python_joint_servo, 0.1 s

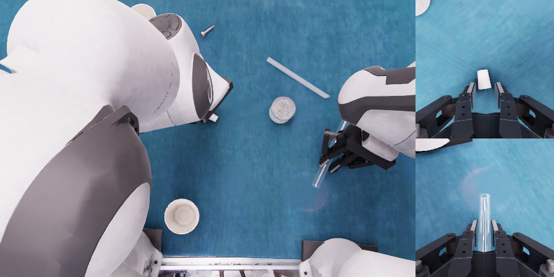R joints -19 6 15 -162 22 139 132, 244 -220 32, -41 30 -86, 38 91 14, 19. L joints -15 13 -8 -152 -37 158 90, 350 84 24, -14 -22 -97, -84 54 0, 29. Camera 122 57 850, 19 2 -98, 7 -100 0
right.servo_j([-0.328, 0.104, 0.264, -2.820, 0.391, 2.419, 2.297])
right.gripper.move(0.019)
left.servo_j([-0.264, 0.223, -0.140, -2.660, -0.645, 2.761, 1.578])
left.gripper.move(0.029)

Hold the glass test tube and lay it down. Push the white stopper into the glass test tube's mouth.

right.servo_j([-0.328, 0.125, 0.260, -2.811, 0.380, 2.424, 2.303])
right.gripper.move(0.000)
left.servo_j([-0.264, 0.221, -0.141, -2.659, -0.642, 2.761, 1.577])
